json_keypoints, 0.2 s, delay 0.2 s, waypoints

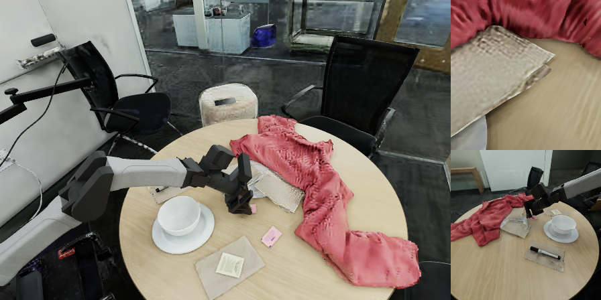R 656 -56 19, 67 -40 -62, -53 -85 -2, 63. Camera 345 -495 689, 38 68 -63, 84 -54 -8
{"arm": {"points": [575.2, -8.1, 93.5, 677.8, -20.9, 19.9, 634.3, -91.2, 18.0]}}

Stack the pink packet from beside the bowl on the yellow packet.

{"arm": {"points": [572.5, -8.2, 80.2, 673.0, -24.4, 4.3, 628.2, -93.9, 5.0]}}
